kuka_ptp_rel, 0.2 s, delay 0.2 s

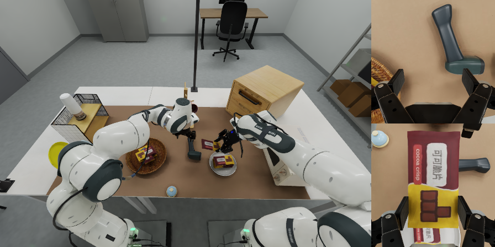R joints 13 -22 -1 -144 46 123 -101, 403 -159 190, 0 63 -78, 100 -1 -1, 66. L joints -24 9 -16 -111 3 122 -23, 487 36 139, 4 -1 -100, -27 -96 0, 87. Camera -81 17 964, 65 1 -76, 1 -100 -1

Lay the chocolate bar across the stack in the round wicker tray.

R: PTP_REL {A1 -0.10, A2 0.89, A3 2.17, A4 1.26, A5 -3.40, A6 0.20, A7 3.47}
R: GRIP(26.0)
L: PTP_REL {A1 0.46, A2 -2.87, A3 0.38, A4 -1.52, A5 -1.50, A6 -0.75, A7 6.93}
L: GRIP(87.6)
